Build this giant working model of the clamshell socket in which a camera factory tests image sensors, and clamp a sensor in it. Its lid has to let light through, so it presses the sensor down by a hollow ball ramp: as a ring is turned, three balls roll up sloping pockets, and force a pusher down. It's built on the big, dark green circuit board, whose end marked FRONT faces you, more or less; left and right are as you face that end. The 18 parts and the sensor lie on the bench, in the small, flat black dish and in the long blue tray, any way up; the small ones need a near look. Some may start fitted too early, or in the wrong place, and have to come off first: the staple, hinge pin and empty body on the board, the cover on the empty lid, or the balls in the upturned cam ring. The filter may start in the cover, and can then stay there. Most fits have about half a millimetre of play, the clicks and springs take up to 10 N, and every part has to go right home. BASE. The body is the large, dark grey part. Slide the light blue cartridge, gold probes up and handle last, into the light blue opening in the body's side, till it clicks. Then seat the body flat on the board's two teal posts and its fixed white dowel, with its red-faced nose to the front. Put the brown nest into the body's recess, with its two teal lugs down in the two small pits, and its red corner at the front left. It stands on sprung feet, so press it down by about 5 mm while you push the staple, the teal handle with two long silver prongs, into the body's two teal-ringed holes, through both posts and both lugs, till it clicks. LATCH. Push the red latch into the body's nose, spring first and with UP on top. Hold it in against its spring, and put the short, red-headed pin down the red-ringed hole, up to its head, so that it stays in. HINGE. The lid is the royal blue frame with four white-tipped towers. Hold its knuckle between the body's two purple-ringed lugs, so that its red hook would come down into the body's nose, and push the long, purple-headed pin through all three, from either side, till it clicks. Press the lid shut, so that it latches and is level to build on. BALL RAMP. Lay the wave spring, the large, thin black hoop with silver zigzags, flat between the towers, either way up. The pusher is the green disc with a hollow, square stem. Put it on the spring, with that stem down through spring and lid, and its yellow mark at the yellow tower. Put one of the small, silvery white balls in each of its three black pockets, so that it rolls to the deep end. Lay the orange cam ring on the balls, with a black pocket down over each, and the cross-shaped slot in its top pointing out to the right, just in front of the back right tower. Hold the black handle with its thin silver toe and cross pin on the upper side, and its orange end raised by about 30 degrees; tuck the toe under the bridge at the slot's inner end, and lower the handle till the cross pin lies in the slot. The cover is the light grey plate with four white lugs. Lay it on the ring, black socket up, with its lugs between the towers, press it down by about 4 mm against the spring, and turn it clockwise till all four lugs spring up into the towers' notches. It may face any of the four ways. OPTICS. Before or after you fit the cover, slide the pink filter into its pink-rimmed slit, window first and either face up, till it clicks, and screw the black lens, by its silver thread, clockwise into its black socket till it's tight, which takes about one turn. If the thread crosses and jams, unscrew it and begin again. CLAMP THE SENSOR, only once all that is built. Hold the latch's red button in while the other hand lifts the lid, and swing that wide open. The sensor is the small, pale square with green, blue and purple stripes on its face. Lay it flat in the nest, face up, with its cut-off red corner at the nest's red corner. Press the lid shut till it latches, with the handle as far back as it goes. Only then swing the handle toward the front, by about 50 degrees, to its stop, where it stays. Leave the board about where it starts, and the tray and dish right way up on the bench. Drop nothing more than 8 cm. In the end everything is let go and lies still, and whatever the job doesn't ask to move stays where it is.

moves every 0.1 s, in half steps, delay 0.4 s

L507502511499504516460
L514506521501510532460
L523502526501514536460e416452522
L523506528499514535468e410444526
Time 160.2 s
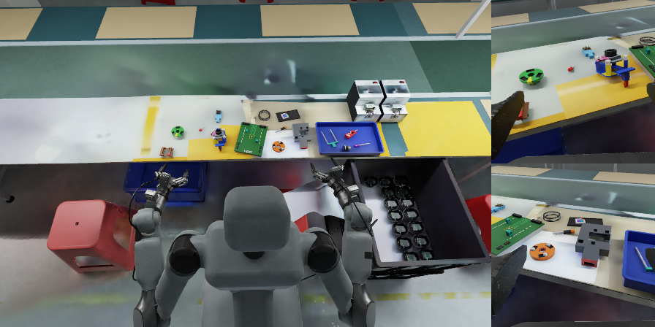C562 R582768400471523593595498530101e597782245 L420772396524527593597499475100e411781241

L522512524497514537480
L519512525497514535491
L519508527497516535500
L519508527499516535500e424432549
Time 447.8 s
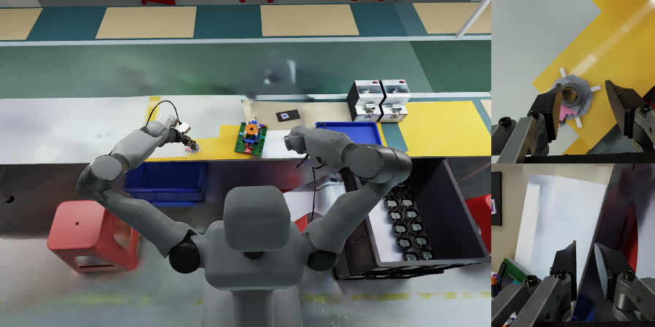C562 R561773420515590541527537411020e585647329 L428792441531586540579500439039e386682334

L490516493498496499500e504496501
L491514495500496500500e505494504
L489512496500496500500
L493510496500496500500
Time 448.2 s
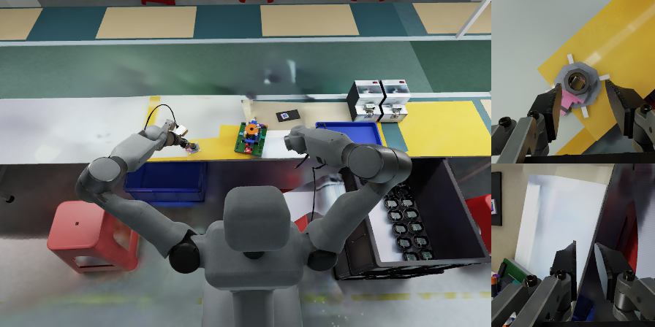C562 R561773420515590541527537411020e585647329 L424796439529587541582500443039e385683333

L497506497
L501504496
L503502499
L501502498
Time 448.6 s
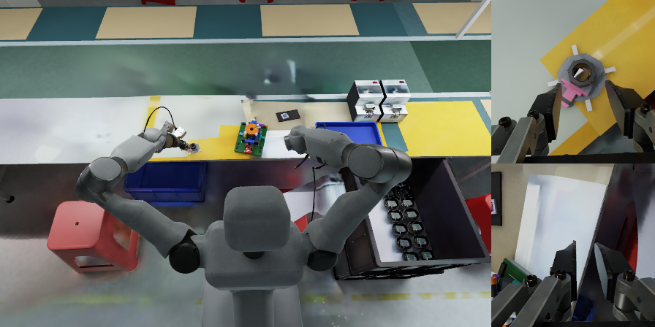C562 R561773420515590541527537411020e585647329 L421798439527587542584500445039e385683333

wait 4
L510518509
L515532517
L517536518497502501500
L512528516
L508520513
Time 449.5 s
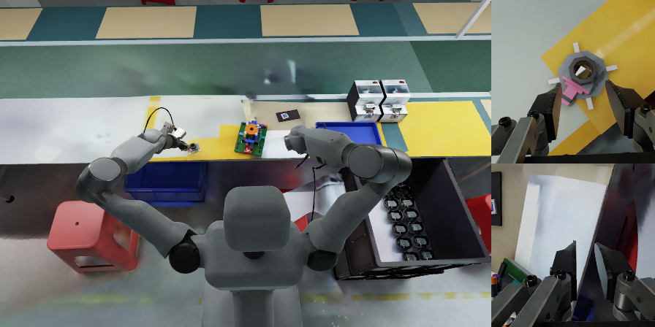C562 R561773420515590541527537411020e585647329 L421799439527587542584500446039e385683333

L505516510
L505514510
L505512510
L505512510
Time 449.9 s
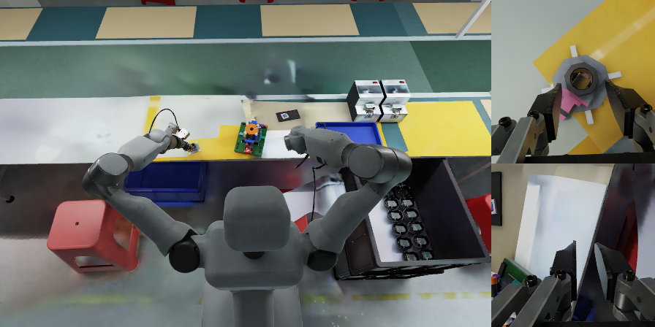C562 R561773420515590541527537411020e585647329 L424806441527587541584500446039e388686339

L505512510
L506510508
L503504505
L501502503
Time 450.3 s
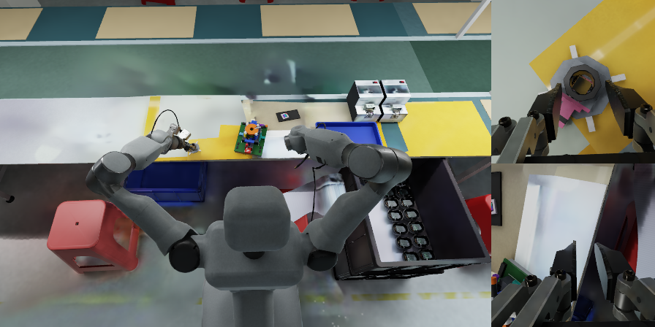C562 R561773420515590541527537411020e585647329 L425809443527587541584500446039e389687341

hold
hold
L501502503500500500478
L501502503500500500478
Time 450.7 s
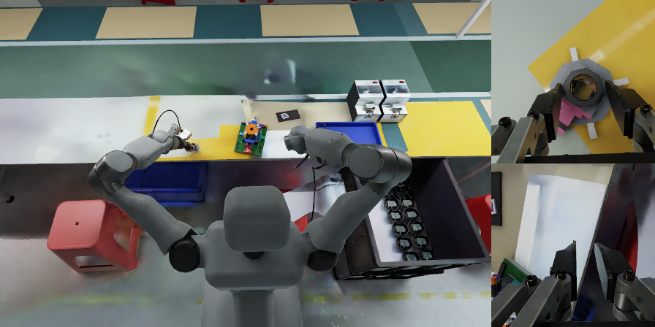C562 R561773420515590541527537411020e585647329 L425810444527587541584500446039e389688343

L500502500500500500485
L500502500500500500485
L500502500500500500485
hold
hold
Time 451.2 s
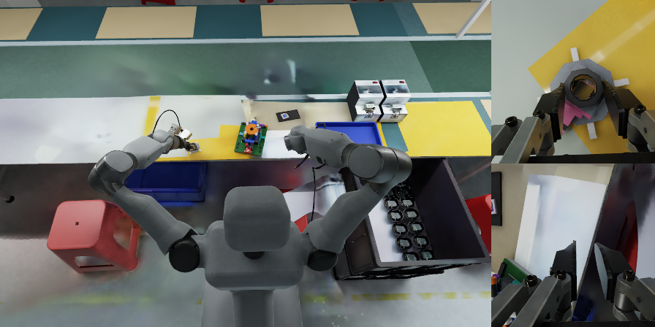C562 R561773420515590541527537411020e585647329 L426810444527587542584500446033e389688342

L503458499
L506416500
L536392513503504499490
L558402516503508499490
L583422516503510499490
L590432520503508499490
L585452516500506500490
L577462516502506501490e550466522
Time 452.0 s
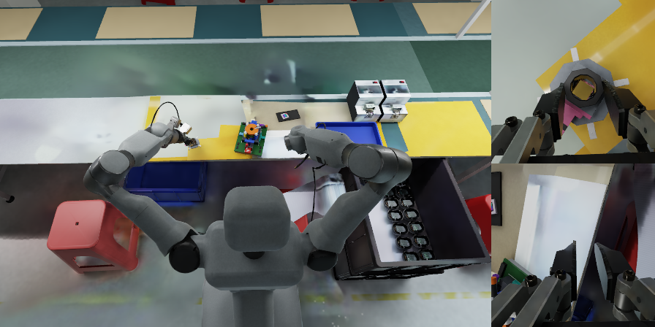C562 R561773420515590541527537411020e585647329 L431794445528587540583499444033e391681340

L567470515e550468520
L563474513502504501490
L565480514
L569480515500504500490
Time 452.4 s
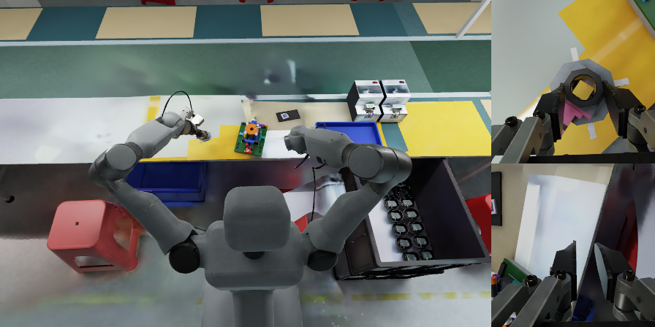C562 R561773420515590541527537411020e585647329 L446785447530587539580499441033e397676342

L571484514e555480524
L572484516502504501490e560480523
L567486515502506501490
L566486517
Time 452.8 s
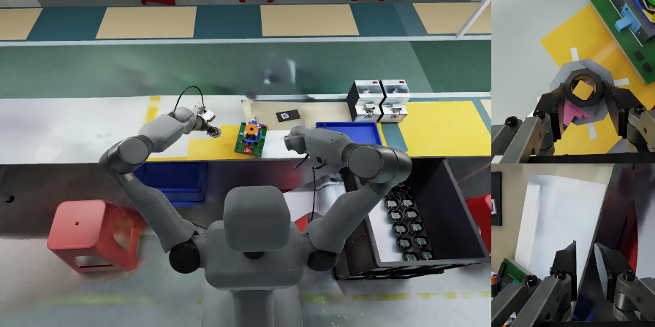C562 R561773420515590541527537411020e585647329 L459781450531587539579499439033e406672347

L570492516502504501490
L573492514e554494521
L571494514500506500490e554498521
L569496515500506500490
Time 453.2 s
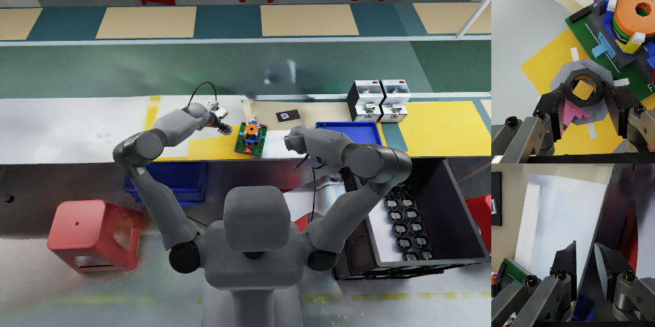C562 R561773420515590541527537411020e585647329 L474779453532587538577499437033e417669352

L567500515501504498490
L543498509
L535500509502504501490
L536502511
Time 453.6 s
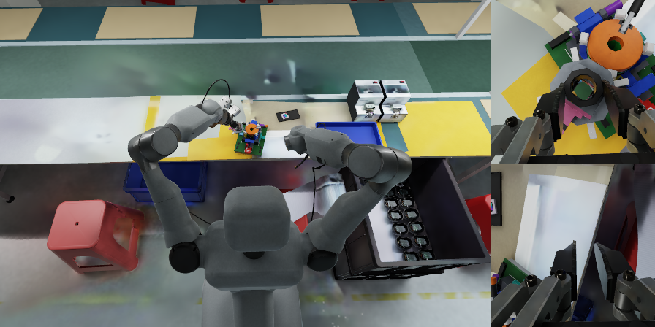C562 R561773420515590541527537411020e585647329 L490779456533587536575500434033e427669357

L544504507500504500490
L534502506
L525500506501502498490e503516511
L522500505e497514510
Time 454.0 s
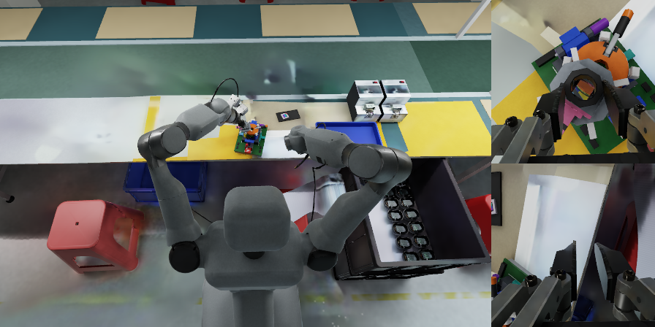C562 R561773420515590541527537411020e585647329 L497779457533587536574500432033e432671359

L520500504501502498490
L511496505
L508502502
L504508501
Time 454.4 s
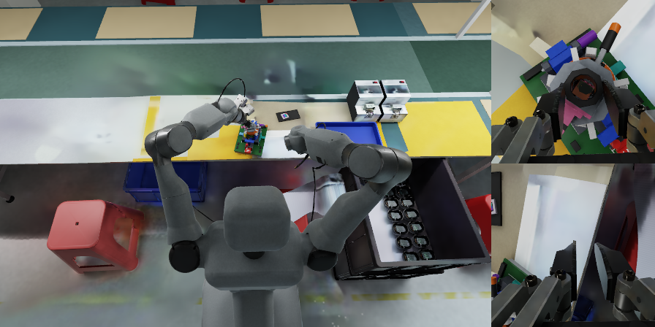C562 R561773420515590541527537411020e585647329 L504781458534587536572500431033e435673362

L504512501
L502508501
hold
hold
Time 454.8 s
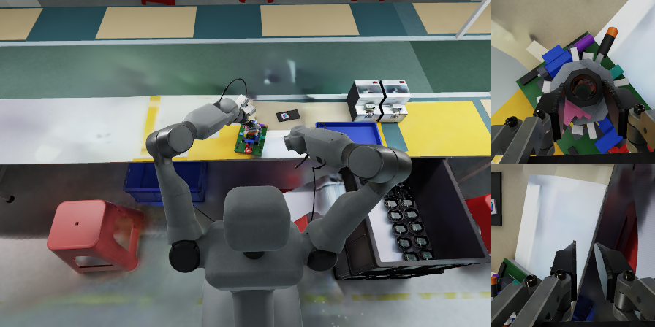C562 R561773420515590541527537411020e585647329 L505782459535587535572500430033e435675363

hold
hold
hold
L499500502
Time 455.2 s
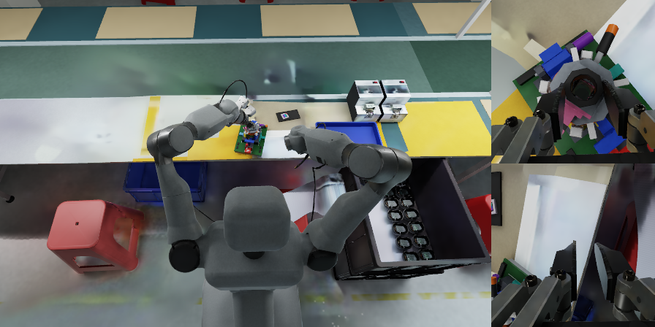C562 R561773420515590541527537411020e585647329 L506783458535587535572500430033e436676364

L498502499501498498490
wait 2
L500502500
L500504500
L500506500
L500508500
L499508502e488512505
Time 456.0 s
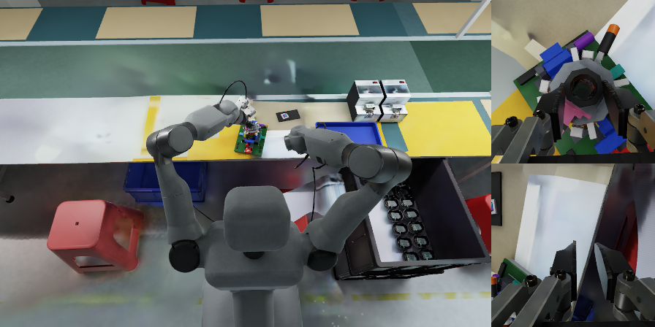C562 R561773420515590541527537411020e585647329 L505784459535586536572500431033e435676364

L499508502e488514505
L500504500
L501502498
hold
hold
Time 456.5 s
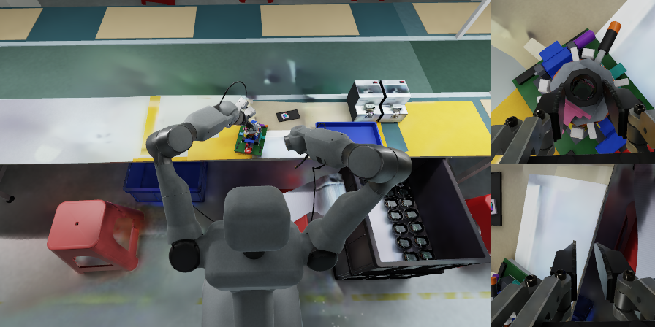C562 R561773420515590541527537411020e585647329 L505785459535586536572500431033e434677364

hold
hold
hold
hold
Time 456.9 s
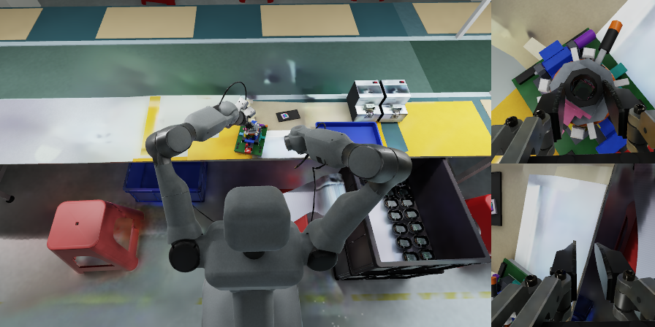C562 R561773420515590541527537411020e585647329 L505785459535586536572500431033e434678364

hold
L501506498
L499510497
L499514496
L498516493
L500512494499512502490
L500510494499524502490
L496510499498524499490e491520508
L494510498497524501490e493522510
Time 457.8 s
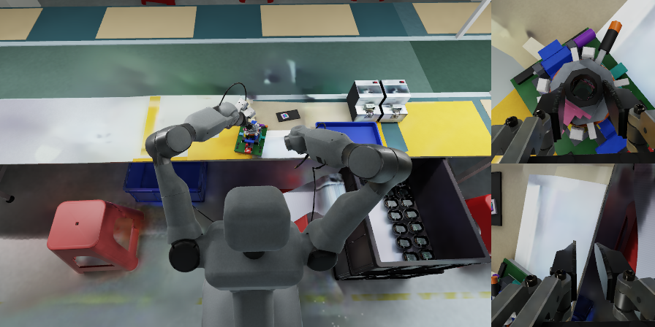C562 R561773420515590541527537411020e585647329 L505786459536586537572500431033e433679365

L497508497497524501490
L496508499498524499490
L496508501500526500490
L496510501499526502490
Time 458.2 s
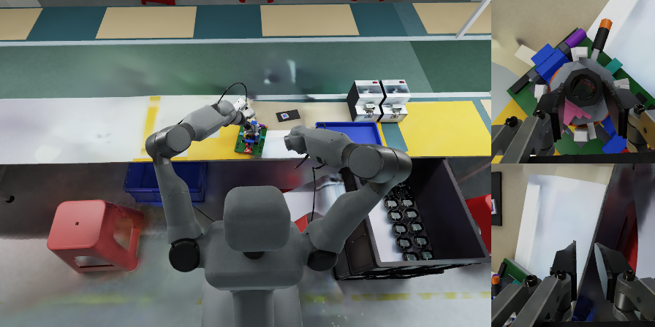C562 R561773420515590541527537411020e585647329 L506787458541586531560500420033e433681366

L496510499499524502490
L499510497497524501490e500536515
L500500500500500500490
L500500500500500500490
